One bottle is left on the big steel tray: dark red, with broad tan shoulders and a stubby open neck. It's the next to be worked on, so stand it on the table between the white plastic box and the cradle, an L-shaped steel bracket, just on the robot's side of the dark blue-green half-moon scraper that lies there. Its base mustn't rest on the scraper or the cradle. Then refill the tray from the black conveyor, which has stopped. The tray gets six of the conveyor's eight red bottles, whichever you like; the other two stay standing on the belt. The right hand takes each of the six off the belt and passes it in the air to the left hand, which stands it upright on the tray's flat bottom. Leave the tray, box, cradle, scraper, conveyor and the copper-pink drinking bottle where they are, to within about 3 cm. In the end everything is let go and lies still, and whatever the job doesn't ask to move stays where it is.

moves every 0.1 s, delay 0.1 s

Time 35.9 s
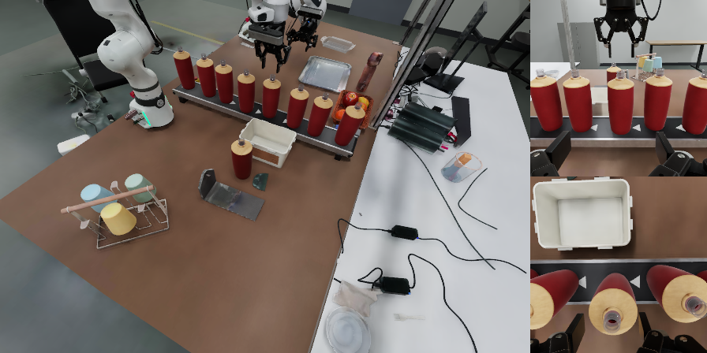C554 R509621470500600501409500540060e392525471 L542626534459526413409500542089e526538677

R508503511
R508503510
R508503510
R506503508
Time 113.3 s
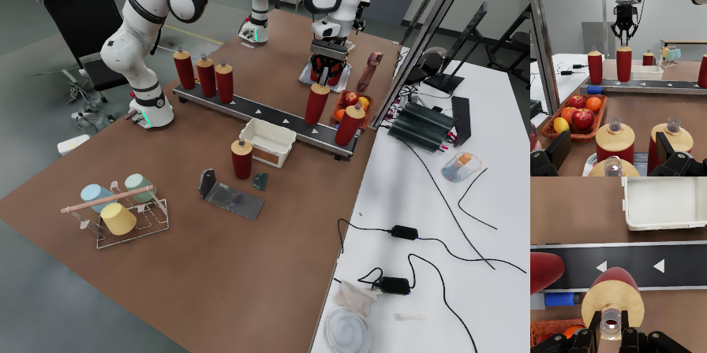C554 R561624459500600499409500542024e441559465 L623629602465526410407499536089e550546699

R479469539 L463498475500501500500
R478472541 L457495473
R479474542 L456492473
R478477544 L454491473
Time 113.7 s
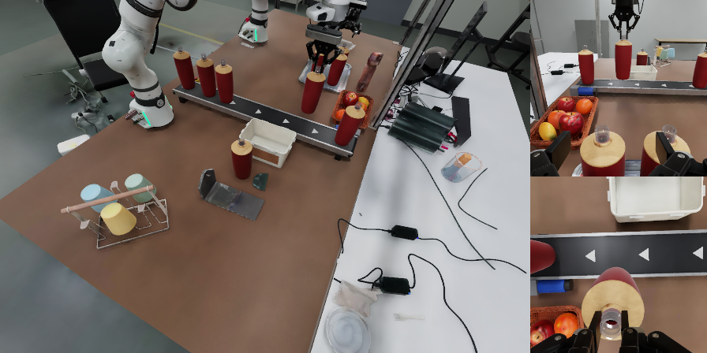C554 R556617470499600499409500542024e437553469 L615631594462527412408498539089e549545697

R478479545 L453491473498498499500
R479480544 L454492475498498498500
R479481544 L454493476498498498500
R480482544 L454493476498498498500
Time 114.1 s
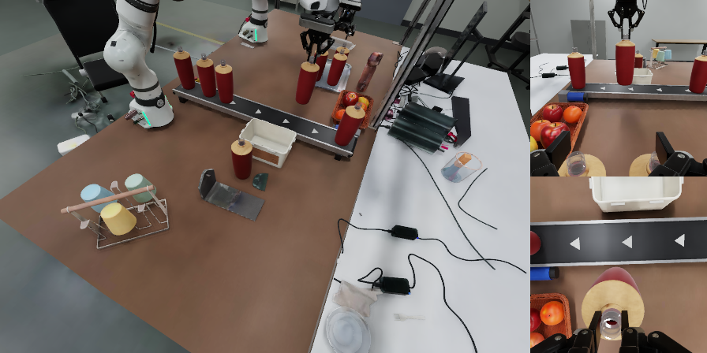C554 R551614483498600499409498542024e433548473 L603630585460527412409498541089e544541694

R482482543 L455493476
R483482543 L455493476
R483482544 L455493476499498499500
R484482543501500497490 L455494477
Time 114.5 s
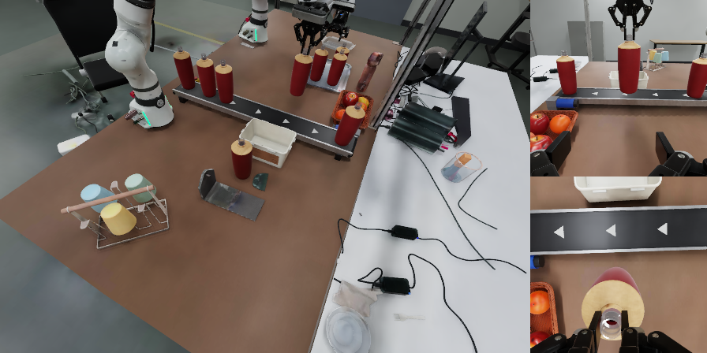C554 R545612496497600499409497542024e429544476 L591629576460526412409498541089e539539692

R484482543501500497490 L455494477
R484482543501500497490 L455495477499498498500
R485482543500500497490 L456495479
R486482539500500497490 L456495479499499498500
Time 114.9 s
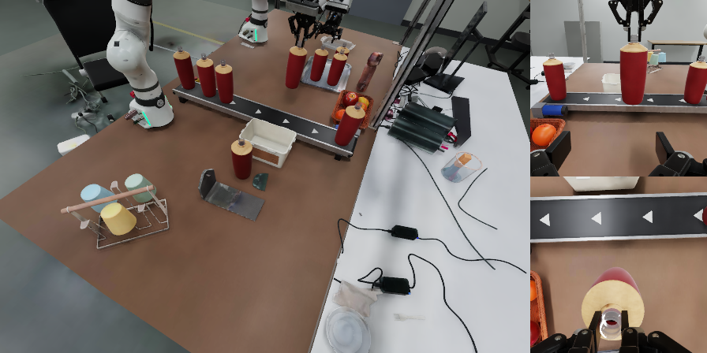C554 R540610508497600500409497542024e426542479 L579628567459526413409498542089e535537689

R488483536500500497490 L456495479
R489483531500500497490 L457495479
R493485520500500497490 L457495478
R497486511500500497490 L457496477
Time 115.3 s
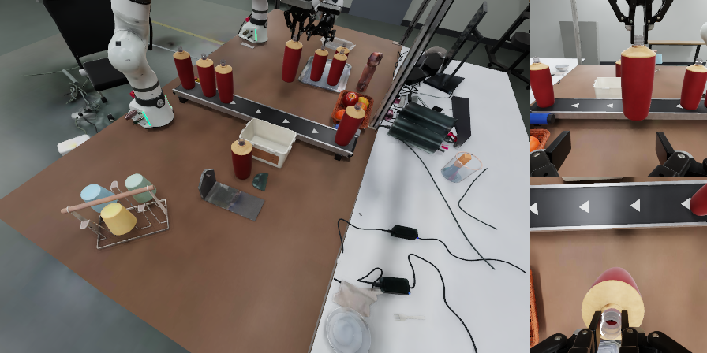C554 R536609519497600500410497542024e424541482 L567628558458526413410498544089e532536687

R499487504 L459496478
R501487501 L460496477
R501487501 L462496475
R501487502501500497490 L464497474
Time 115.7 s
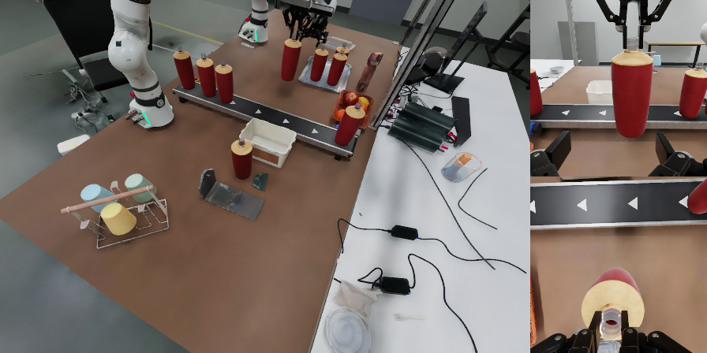C554 R535609520497600500409498542024e423541482 L556627549458526413410498543089e529536684

R501488502 L467497470
R500491502 L470497466
R500496501 L473497463
L476500459
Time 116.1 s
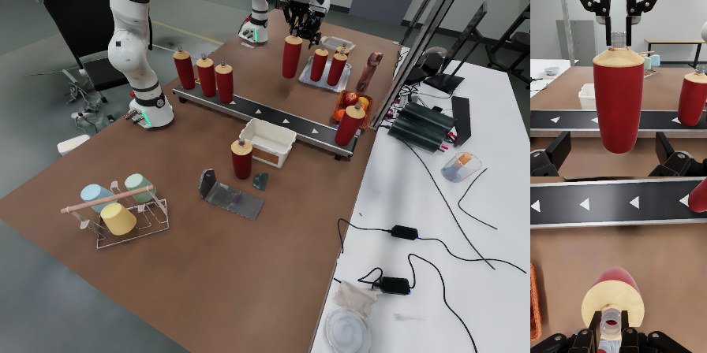C554 R535605521500600500409500542024e422540482 L545626541458527413410499543089e526536681

R501503500 L479502457
R501503500 L483503461
R501502500 L486504464
L489503468
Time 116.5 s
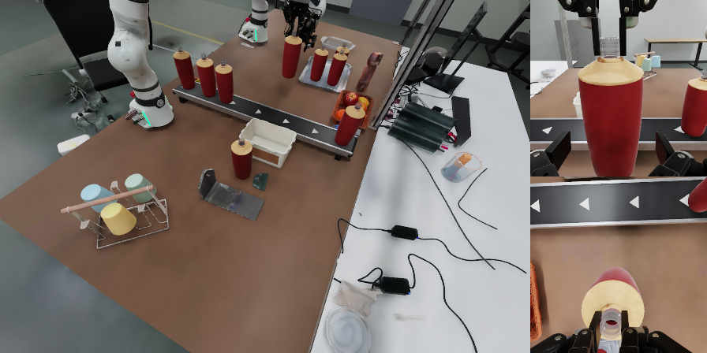C554 R535605521500600500409500542024e422539482 L538626530458528413410500543089e526539676

L491502472
L494501480
L494501483
L495501486
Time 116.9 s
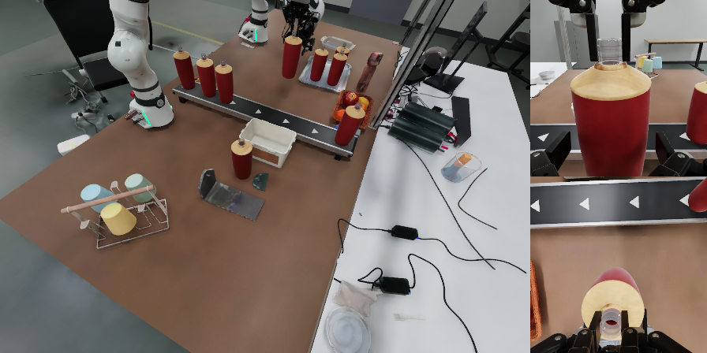C554 R535606521500600500409500542024e422539482 L536626523458527413410500543089e528542671

L494501486
L493500486
L493500487
L493501487
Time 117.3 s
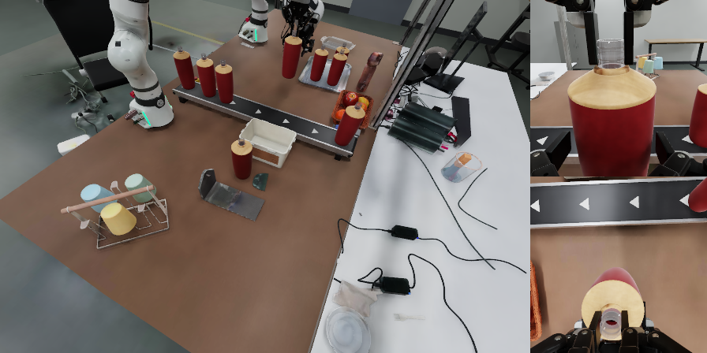C554 R535606521500600500409500542024e422539482 L535626520458527413410501543089e528543670

L494501487
L495501490
L496501492
L497501495
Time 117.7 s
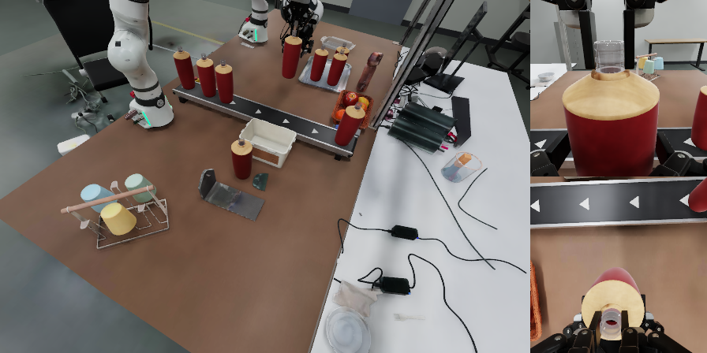C554 R535606521500600500409500542024e422539482 L534626517458527413410501543089e528545668

L497500496
L497500497
L497500497
L497500498
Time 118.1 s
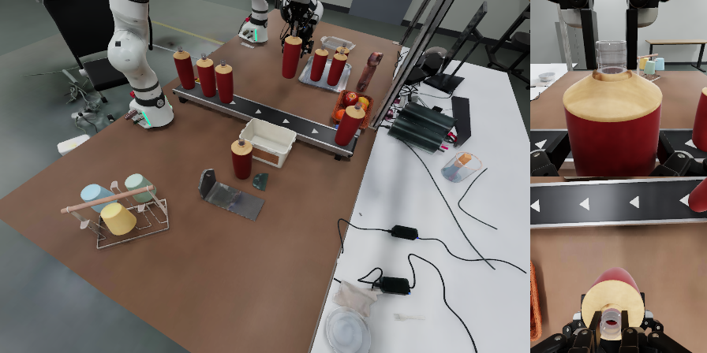C554 R535606521500600500409500542024e422539482 L534626517459527413409500543089e529545668

L498501499
hold
hold
hold
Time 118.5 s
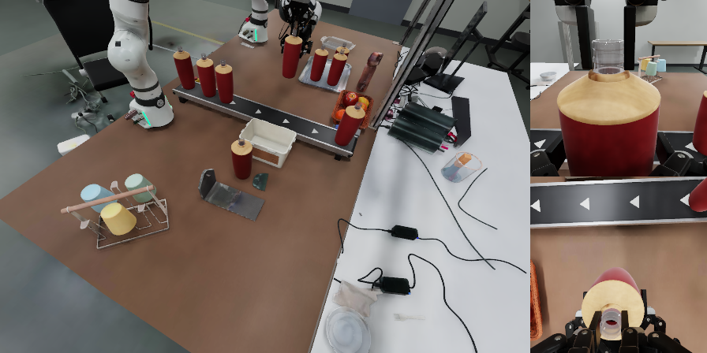C554 R535605521500600500409500543024e422539482 L533626516460526412409499541089e528545668

hold
hold
hold
hold
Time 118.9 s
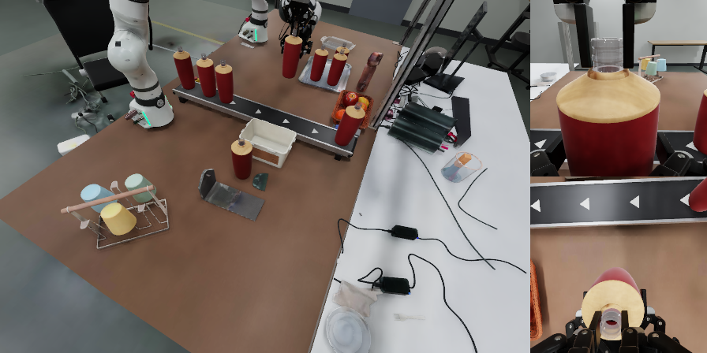C554 R535605521500600500409500543024e422539482 L533627516460526412409500541089e528545667

L500499500500501500460
L500499500500501500460
L500499500500501500460
L499499500500501501460
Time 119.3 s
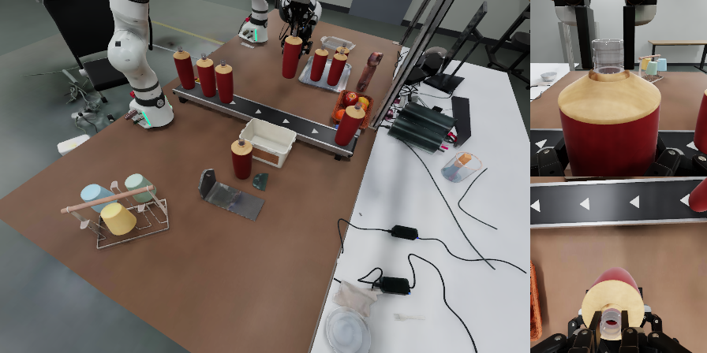C554 R535606521500600500409500543024e422540482 L533627516460526412409500541078e528545667

L499499500500501501460
L499499500500501501460
hold
hold
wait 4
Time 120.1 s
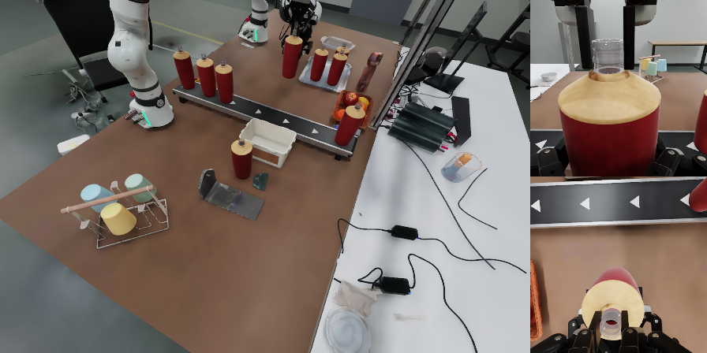C554 R535605521500600500410500543024e422540482 L533626516460526412409500541078e528545667

hold
hold
hold
hold
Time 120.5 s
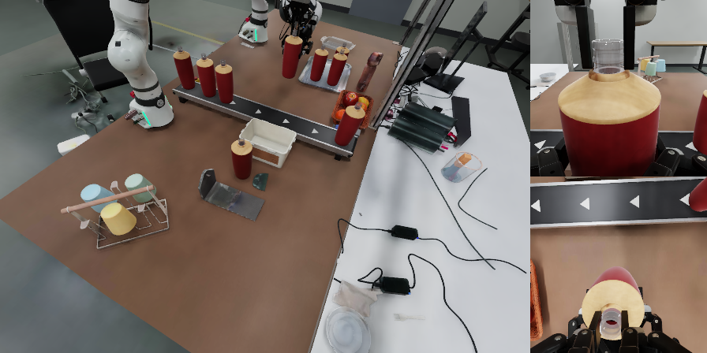C554 R535605521500600500410500543024e422540482 L533626516459526412409500542078e529545667

R500500501500499500537
R500500501500499500537
R500500501500499500536
R499502500499499501528
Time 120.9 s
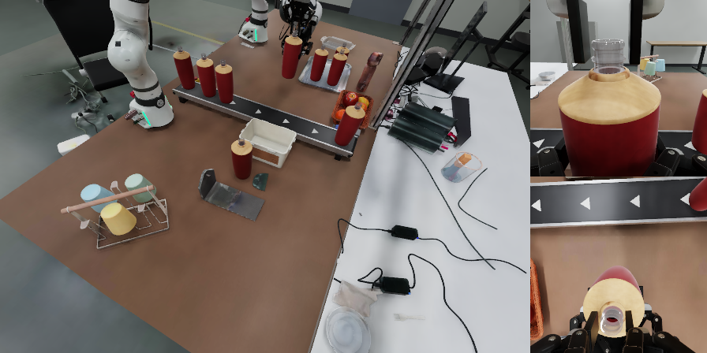C554 R536604521501600501410500543038e422540482 L533628516459526413409498542078e529545667

R497506499499500501516 L501494500
R497507498 L501491499
R498507497 L502491499
R498505497 L501492500
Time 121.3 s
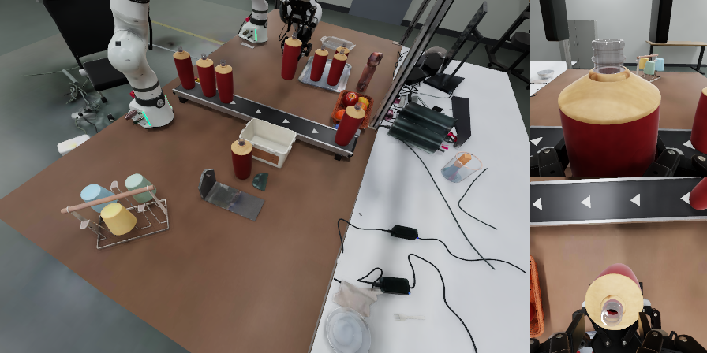C554 R536604522501600501409500542060e422540482 L533628516459526413409498542078e529546667

R498504497 L500494501
R498502497 L500496502
R498500497 L500498502
R498500497 L500500503
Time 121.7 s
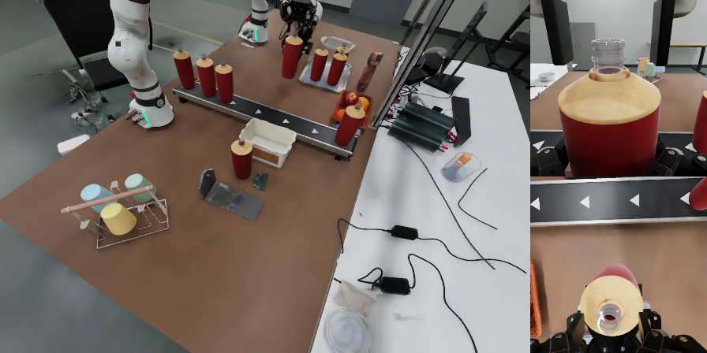C554 R536606522500600501409500542060e422540482 L533626516459526413409499542078e529546667

R498499497 L499502503
R493496489 L506502516
R487492481 L514501529
R487491481 L515500529
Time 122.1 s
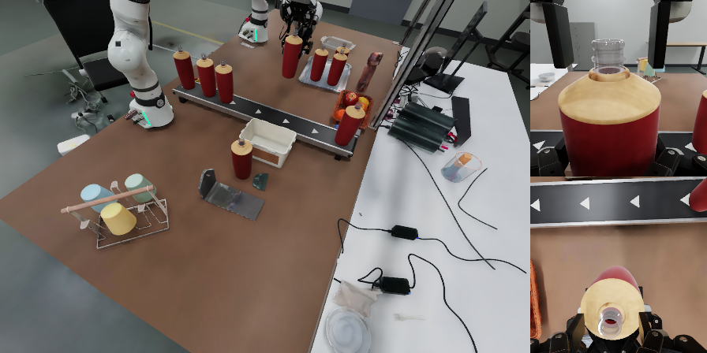C554 R535606521499600500409500543060e422540482 L534626517459526413409499542078e529545668

R479493480 L522495534499499500490
R472496483 L526491537
R468499485 L526489537499499500490
R464503489 L529487537
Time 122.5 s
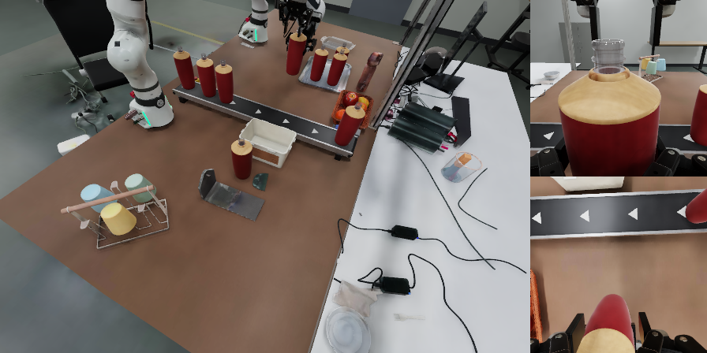C554 R530604515499600498410500543060e416536480 L540626525460526412409499541078e528541673

R461505492 L530485537500499500490
R461506495503499499500 L529486535
R459507496504500499500 L530485535
R459507497504500499500 L530485535
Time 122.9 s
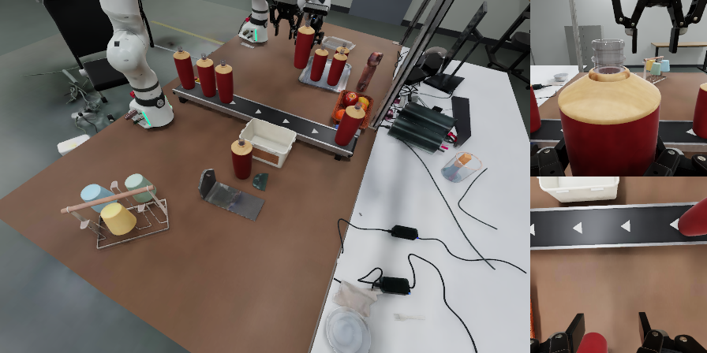C554 R521606511499600496409501542060e407531478 L550622534462525411408501539078e527537679

R461507497505500499500 L529485533502500501490
R461507497505500499500 L530485533
R461506497505500499500 L530485533502499502490
R463506497504500498500 L529485532
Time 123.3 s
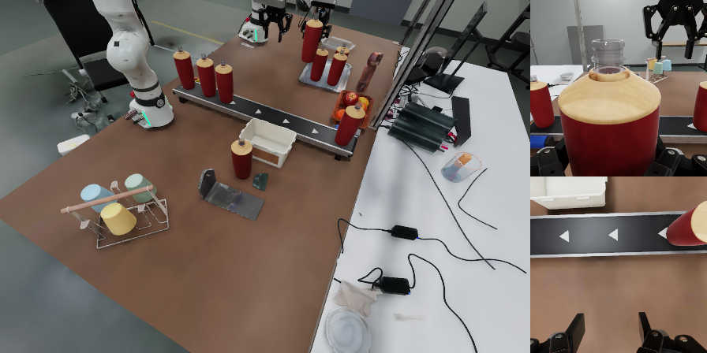C554 R510609509498600496409500542060e396527476 L560617543463526411408502539078e526535684

R463505498504501498500 L529486534
R462506498505501498500 L530486536
R463505499505501498500 L528487535501499502490
R463505499505500498500 L527489537
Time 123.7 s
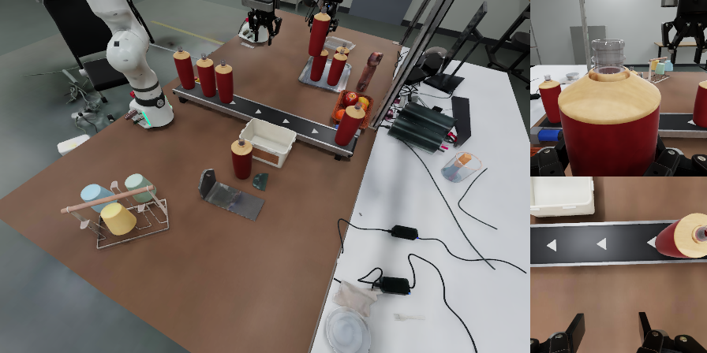C554 R499612507498600496409500542060e386525475 L570613552464526410408502538078e525533688

R463505498505500498500 L526490539
R465504499505500497500 L523491539
R464504499505500497500 L521493542
R463504500504501497500 L520494545502499502490
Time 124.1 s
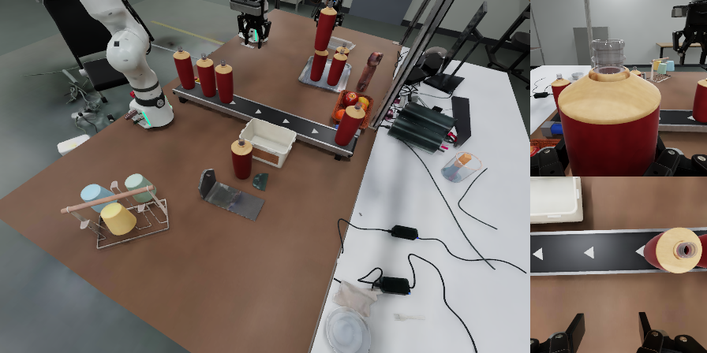C554 R488614505498600496409499542060e376524474 L578611563464525410407502537078e524531692

R464504500504501497500 L517496544
R464504501505500497500 L516497546
R463504503505500497500 L514497547
R465503503505500497500 L513498545
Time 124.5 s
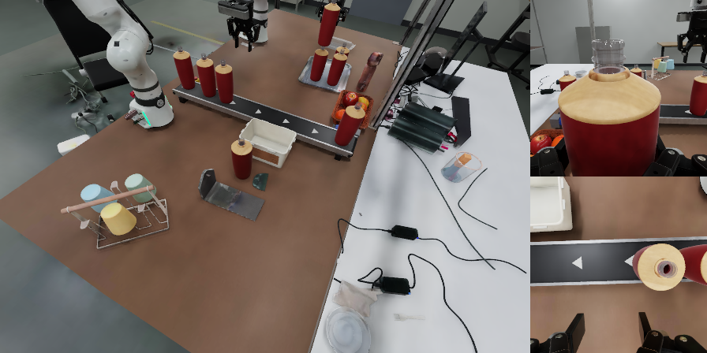C554 R478617502498600496409499542060e366524473 L584610575465526410407502536078e523530696

R464503503505500497500 L514498546
R464503503505500497500 L515498547
R466503503505500497500 L514498545
R466503503505500497500 L515499546
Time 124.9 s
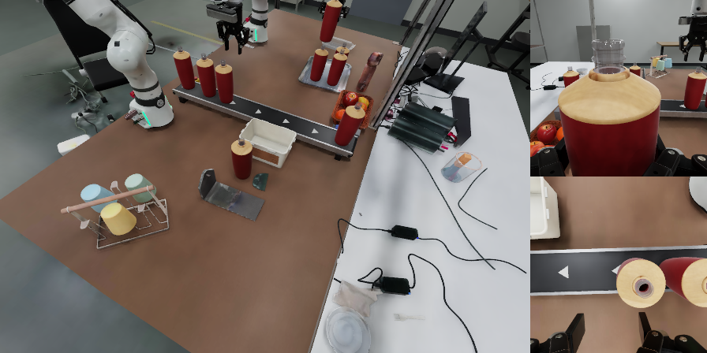C554 R467620501497600496409499542060e356526471 L589610589465526410407501536078e522529700

R466503503505500497500 L515500546
R468502503505500497500 L514501544
R477499505505500497500 L513510542
R487496507505500497500 L512520539
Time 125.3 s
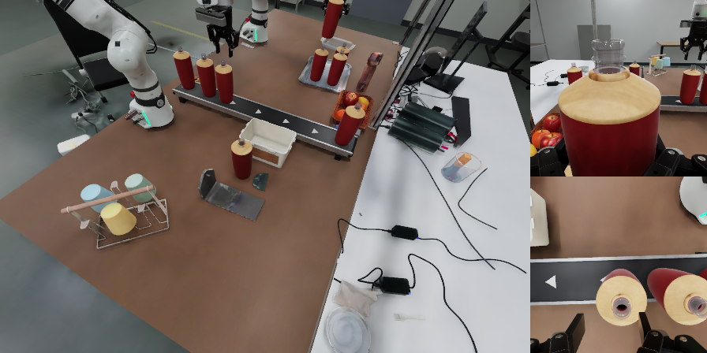C554 R458622499498600496409500542060e346528470 L594610602465526410407500536078e522528703

R494494509505500497500 L510524533
R499494510505500498500 L506535521
R500495510505500499500 L505543511
R501495511505500499500 L503547504
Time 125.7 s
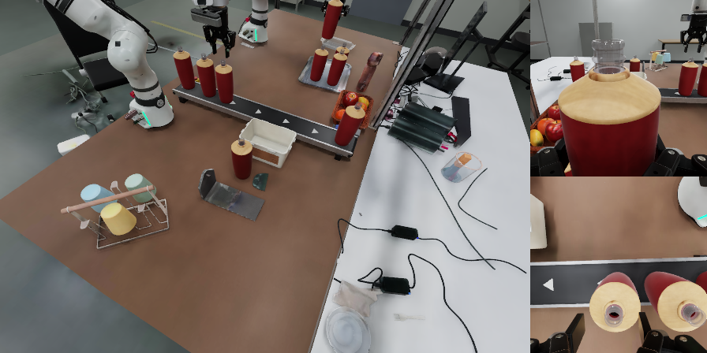C554 R455622498499600496409500542060e342530469 L596616611466527410406500535078e524529704

R501495509504500498500 L503551499
R502495506503500498500 L504554497
R501496503 L505551495
R500498500 L504551492
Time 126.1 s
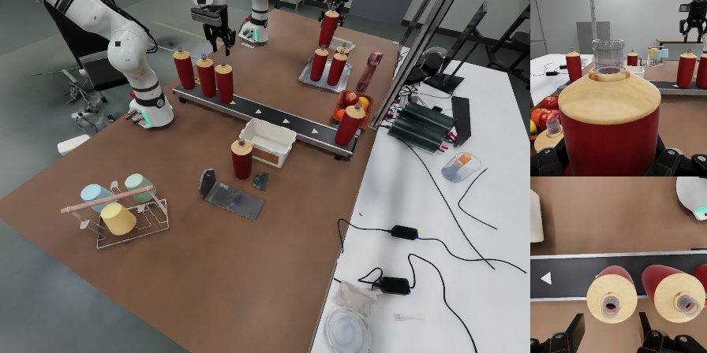C554 R455621501500600500409500542060e342530469 L595630612465527410407500536078e532532703

L505551489
L506548487
R499502500 L507549486
R499502500 L508548486
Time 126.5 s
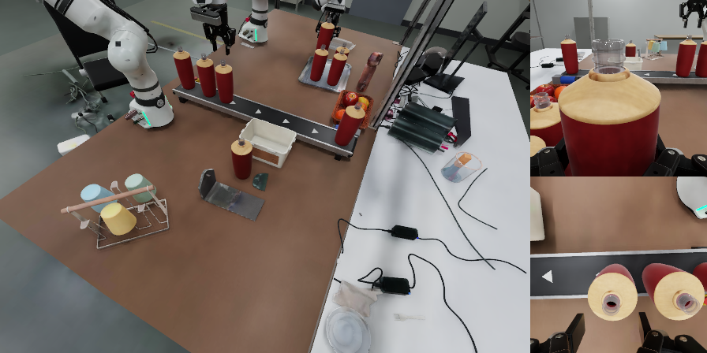C554 R456621501500600500409500542060e341531468 L593644612464528411407500537078e540537701

L508545486
L508535488
L508530489
L508526490
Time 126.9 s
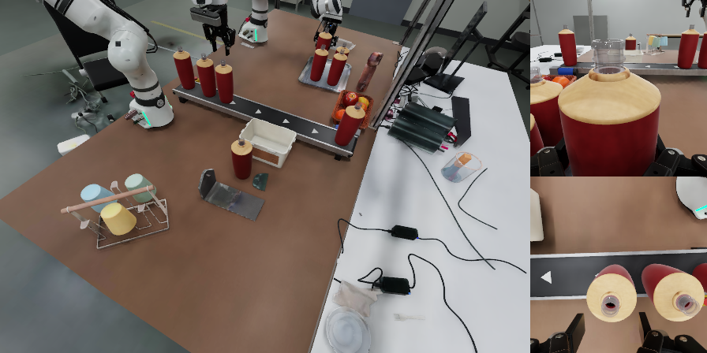C554 R455621501500600500409500542060e341531468 L593656610464527411407499538078e547543699

L508524490
L507522490
L506520491
L506516491
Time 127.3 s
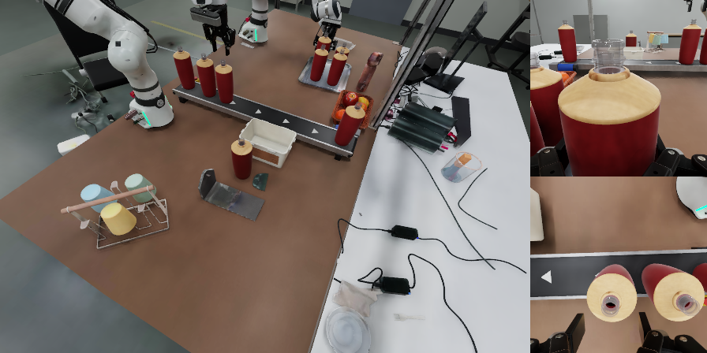C554 R455621501500600500409500542060e341531468 L594661609464527411407500537078e550546698

L506515492
L506515492
L505516492
L505517492
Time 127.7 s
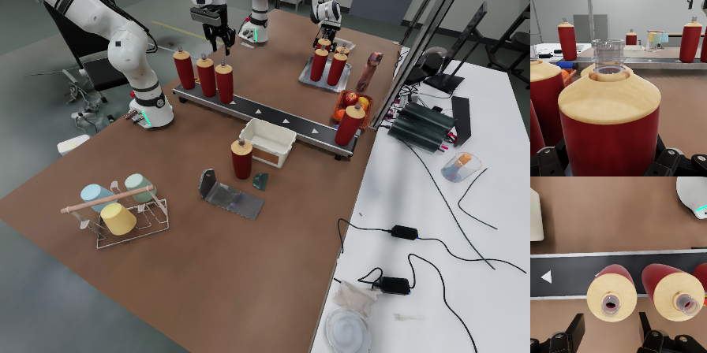C554 R455621501500600500409500542060e341531468 L594664609464527411407500538078e552548697

L505514492
L505511492
L505509492
L504508492
